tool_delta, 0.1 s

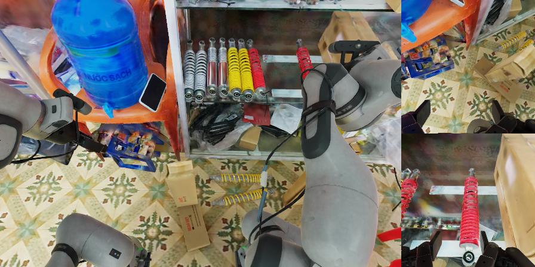R 416 537 608, 3 62 78, 100 0 -4, 60. L -331 605 369, 29 93 23, 83 -13 -54, 89. Camera 1143, -1 83 56, 100 1 0

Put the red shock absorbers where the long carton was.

done
